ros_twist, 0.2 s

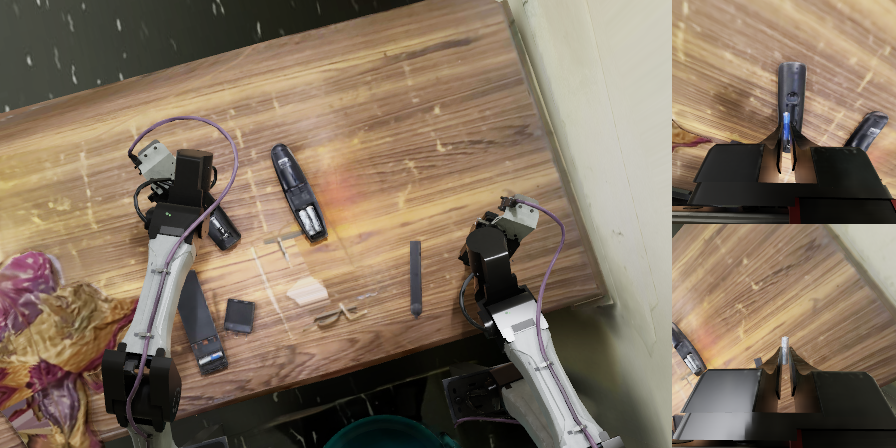R 285 -322 99, 70 -28 -66, -52 -84 -19, 9. L 458 159 62, 43 18 -88, 43 -90 3, 9. Camera 187 -36 1438, 13 -3 -99, -25 -97 0

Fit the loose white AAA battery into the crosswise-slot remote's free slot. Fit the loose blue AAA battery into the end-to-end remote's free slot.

right_twist: {linear: {x: 0.000, y: 0.000, z: 0.000}, angular: {x: 0.00, y: 0.00, z: 0.00}}
right_gripper: {position: 0.000}
left_twist: {linear: {x: 0.000, y: 0.000, z: 0.000}, angular: {x: 0.00, y: 0.00, z: 0.00}}
left_gripper: {position: 0.000}
